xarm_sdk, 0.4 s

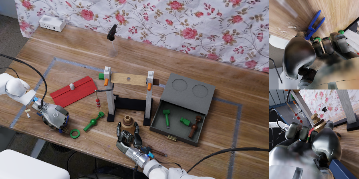R 494 -38 64, 95 28 16, 25 -95 16, 59, tips -4 -138 242, -5 -213 242, 9 -149 145, 31 -152 138, 49 -153 126. L 382 263 12, 5 -2 -100, 17 -99 3, 12, tips -29 160 222, -29 182 220, -17 159 128, 3 162 122, 21 171 111. Camera -113 -283 1311, 53 19 -83, 33 -94 0
right.set_servo_cartesian([493.8, -38.4, 63.9, 45.6, -76.8, 149.9])
right.set_gripper_position(530)
right.move_thumb(-3.8, -137.6, 241.6)
right.move_index(-5.2, -212.8, 242.4)
right.move_middle(9.1, -149.2, 144.9)
right.move_ring(30.7, -151.9, 138.2)
right.move_little(49.4, -153.1, 126.3)
left.set_servo_cartesian([382.4, 263.2, 11.7, 178.1, -2.5, 9.7])
left.set_gripper_position(106)
left.move_thumb(-29.5, 160.1, 222.1)
left.move_index(-29.2, 182.2, 220.2)
left.move_middle(-17.0, 158.7, 128.0)
left.move_ring(3.2, 162.1, 122.1)
left.move_little(20.7, 170.7, 110.7)

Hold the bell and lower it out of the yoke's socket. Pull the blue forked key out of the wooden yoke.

right.set_servo_cartesian([493.7, -38.4, 63.7, 45.6, -76.8, 149.9])
right.set_gripper_position(708)
right.move_thumb(-6.7, -129.1, 241.8)
right.move_index(-8.0, -220.5, 241.8)
right.move_middle(9.1, -149.3, 144.8)
left.set_servo_cartesian([382.2, 262.8, 11.7, 178.1, -2.5, 9.6])
left.set_gripper_position(252)
left.move_thumb(-32.1, 154.2, 225.0)
left.move_index(-30.9, 187.6, 222.4)
left.move_little(20.6, 170.8, 110.7)
